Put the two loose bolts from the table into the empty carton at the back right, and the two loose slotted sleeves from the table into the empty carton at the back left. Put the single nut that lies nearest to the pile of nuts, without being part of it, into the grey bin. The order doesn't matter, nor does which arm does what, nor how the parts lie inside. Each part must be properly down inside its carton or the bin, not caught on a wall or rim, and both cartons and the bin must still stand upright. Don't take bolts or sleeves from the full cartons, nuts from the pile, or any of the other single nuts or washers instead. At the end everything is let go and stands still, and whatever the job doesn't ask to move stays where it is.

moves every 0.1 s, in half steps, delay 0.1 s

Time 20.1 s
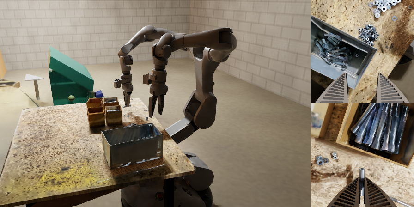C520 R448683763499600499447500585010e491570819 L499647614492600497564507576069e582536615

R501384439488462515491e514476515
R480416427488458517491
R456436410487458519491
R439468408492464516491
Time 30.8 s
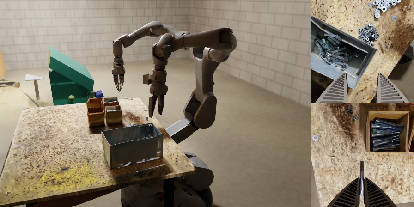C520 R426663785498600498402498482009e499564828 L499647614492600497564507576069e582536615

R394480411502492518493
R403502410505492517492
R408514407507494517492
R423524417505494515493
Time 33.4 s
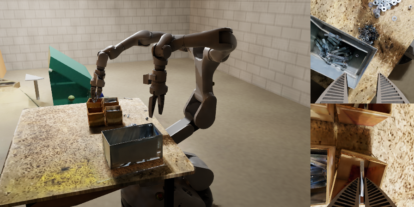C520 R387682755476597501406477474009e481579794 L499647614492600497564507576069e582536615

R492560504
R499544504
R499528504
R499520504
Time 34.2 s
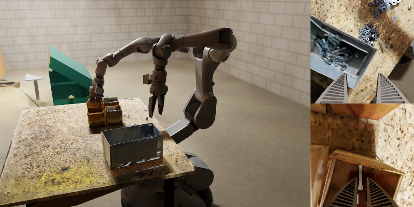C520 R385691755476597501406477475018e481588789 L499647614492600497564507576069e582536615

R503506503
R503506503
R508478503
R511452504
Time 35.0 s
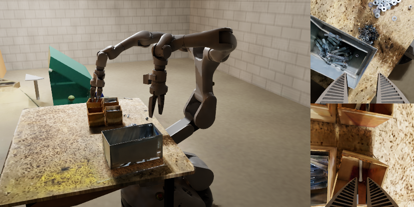C520 R389673754477597502406478472018e482576796 L499647614492600497564507576069e582536615

R539448563505482493500
R557460595510470489500
R570480608508466488505
R575496612506464489505
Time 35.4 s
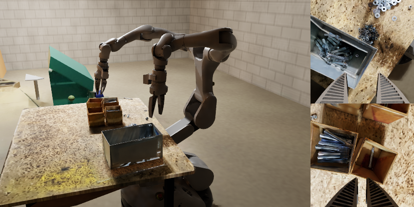C520 R400666770483598503412486455020e487568810 L499647614492600497564507576069e582536615

R578512615506466489505
R577520611504468489500
R575528610504468489500
R575532610501468490500
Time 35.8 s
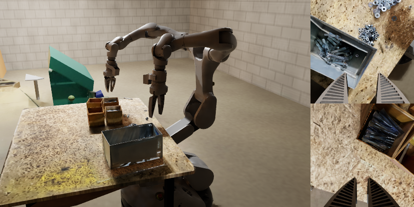C520 R415670794490599505425495434024e498569828 L499647614492600497564507576069e582536615

R576536608499470491500
R575538605499472491500
R572540602498472493500e558528546
R569540603496472492500e553530536
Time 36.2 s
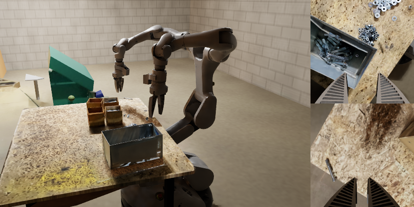C520 R432679817496600504441501419024e510575839 L499647614492600497564507576069e582536615

R552528585495474496500
R550530573496480494500
R537526551498486495500
R526520539499488496500
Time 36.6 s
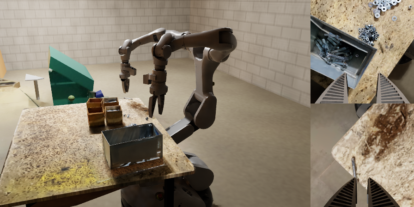C520 R440684831498600500455499411024e516579844 L499647614492600497564507576069e582536615

R516514521499494496500
R510508512
R504504506
R503504503
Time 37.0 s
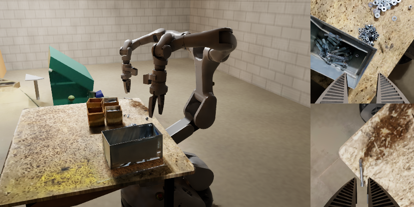C520 R442686833500600500458500409024e516580844 L499647614492600497564507576069e582536615

R503504503
R503502503
R503502503
R501502503
R503502503
R503502503
R503502503
R503502503
R503502503
R506524502502494501500
R508544503502486501500
R509552499500488500500
R510552501501494498500
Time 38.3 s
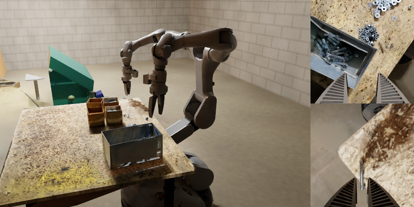C520 R443692833499600500463499407024e516581843 L499647614492600497564507576069e582536615

R507540505
R502528507
R498516506
R498512506
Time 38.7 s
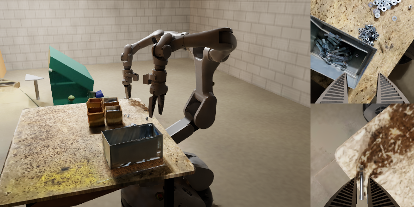C520 R444698833500600499464500407024e514582843 L499647614492600497564507576069e582536615

R498506506
R498504506
R496502505502500501476
R496502505502500501476
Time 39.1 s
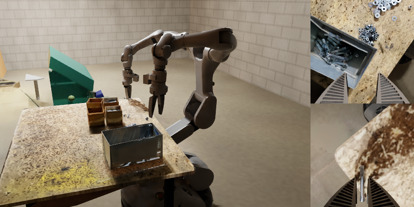C520 R444699833500600500464500407010e514582843 L499647614492600497564507576069e582536615

R497502503502500501491
R497502503500500500491
R497502503500500500491
R499478504
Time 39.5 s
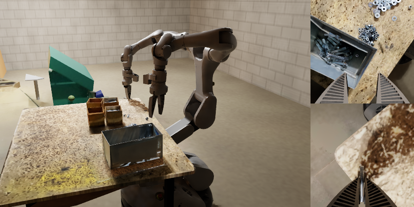C520 R444699833500600500464500407010e514582843 L499647614492600497564507576069e582536615

R499454502
R486434480499504504491
R474426461498508506491
R450424431497516508491
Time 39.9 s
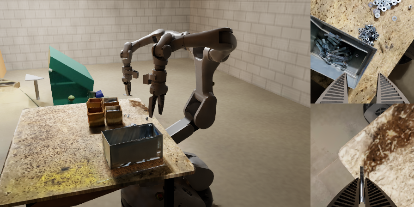C520 R442687830500600500462500408010e514579843 L499647614492600497564507576069e582536615

R436426413497522509491
R428434404499524510491
R426440399499524510491
R430452398497524508491
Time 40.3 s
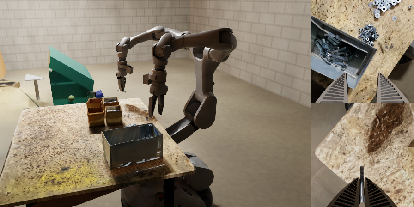C520 R428673810493600497446494416010e510573839 L499647614492600497564507576069e582536615

R436462400498524506491
R436470400499524504491
R435474396499524504491
R434482400500526506491
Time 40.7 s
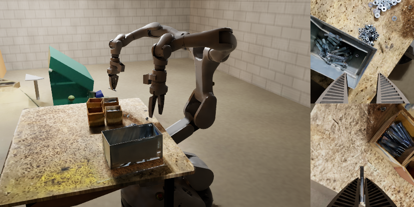C520 R414665788488599494433488427010e499566829 L499647614492600497564507576069e582536615

R433488397499526508491
R433494395497524508491
R435500396497524508491
R446512415500522506491
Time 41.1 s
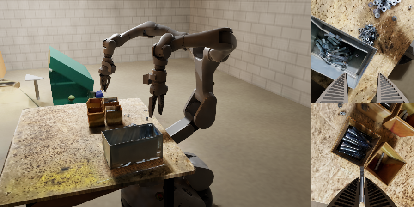C520 R400661766481598494421481441010e490565815 L499647614492600497564507576069e582536615

R455518429500518506491
R469518451500514506491
R480518467501510504491
R490512486
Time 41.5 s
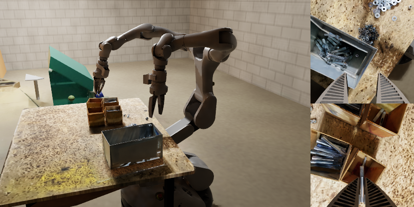C520 R393663755477597496417477450010e485566805 L499647614492600497564507576069e582536615

R498508495
hold
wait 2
R493530495
R488556492
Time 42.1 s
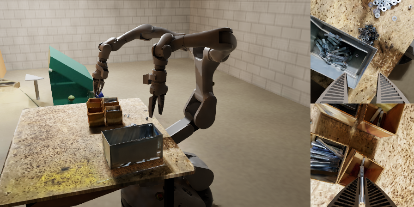C520 R392665754476597496416477451010e484569802 L499647614492600497564507576069e582536615

R486588493
R481606493
R487600495
R493584495
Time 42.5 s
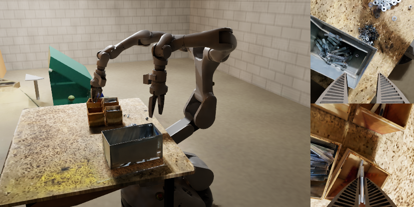C520 R387683753476597496416477451010e482579797 L499647614492600497564507576069e582536615

R495556496
R497540497
R499524496
R501518496
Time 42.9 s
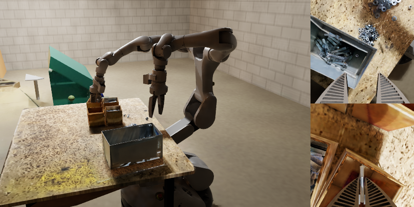C520 R386690753476597496416477451010e481586793 L499647614492600497564507576069e582536615

R499508497498500499514
R501504498498500499510
R503502499500500500509
hold
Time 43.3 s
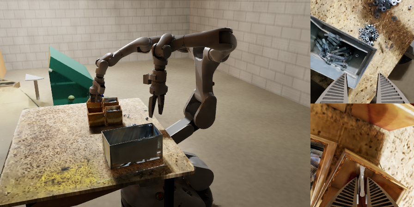C520 R386692752476597496416477451018e481588792 L499647614492600497564507576069e582536615

hold
hold
R502470501
R506442502
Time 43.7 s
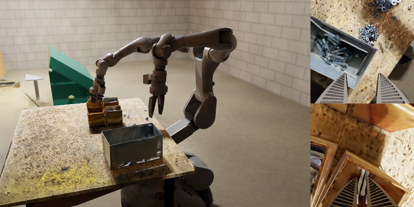C520 R387691751476597496416477451018e481585793 L499647614492600497564507576069e582536615

R509404505
R511380506e507436539
R513378507497498508540e517432559
R518396515496496511540
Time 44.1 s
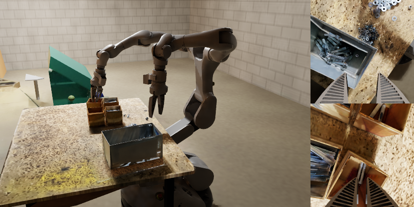C520 R390671752475597495417476450037e483574801 L499647614492600497564507576069e582536615

R533412520496500511533
R546420521496502511516
R542446519497502508507
R528464512498502506500
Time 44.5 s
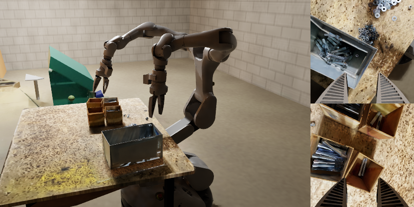C520 R399657755470595493418470451069e489564814 L499647614492600497564507576069e582536615

R512484508
R501492504
R496496505
R499498504
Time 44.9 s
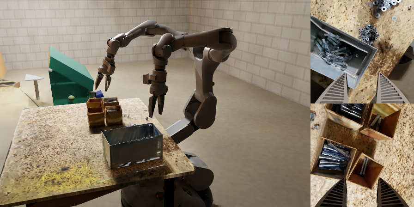C520 R401655756469595492418469452069e492562818 L499647614492600497564507576069e582536615

hold
hold
hold
hold
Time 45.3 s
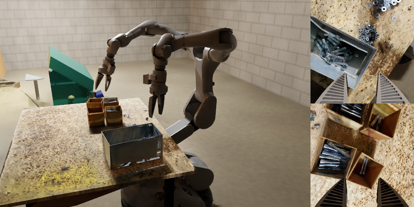C520 R401655756469595493418469452069e492562818 L499647614492600497564507576069e582536615

hold
hold
hold
hold
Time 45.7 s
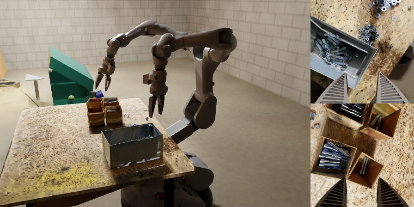C520 R401655756468595493418469452069e492562818 L499647614492600497564507576069e582536615

hold
hold
hold
hold
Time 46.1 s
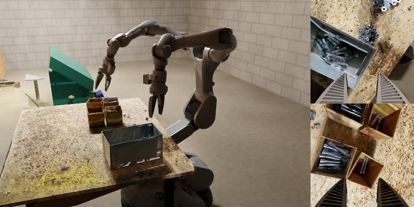C520 R401655756468595493418469452069e492562818 L499647614492600497564507576069e582536615

hold
hold
hold
hold
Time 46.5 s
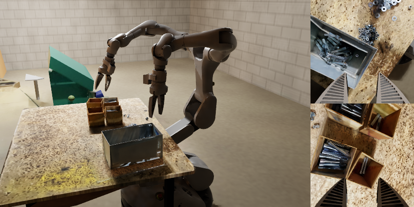C520 R401655756468595493418469452069e492562818 L499647614492600497564507576069e582536615

done
